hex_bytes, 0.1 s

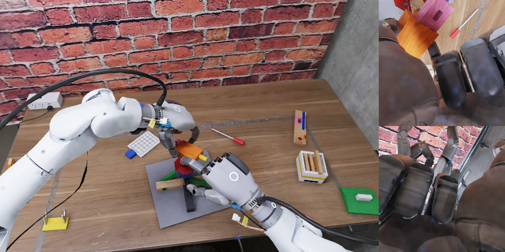R 2 586 337, -59 60 55, 23 77 -59, 55, tips -64 -133 232, -61 -199 233, -26 -147 133, -5 -150 127, 11 -158 120. L -20 614 440, -9 99 6, 61 1 79, 41, tips -76 143 218, -75 195 218, -34 149 119, -14 153 120, 4 157 115. Camera 873, 0 76 65, 100 0 0

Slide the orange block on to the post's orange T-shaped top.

82A8177CD81D7BB8CF62C800800800800800800800800800800800800800800800800800800800800800FFF800800800800800800800800800800800800800800800
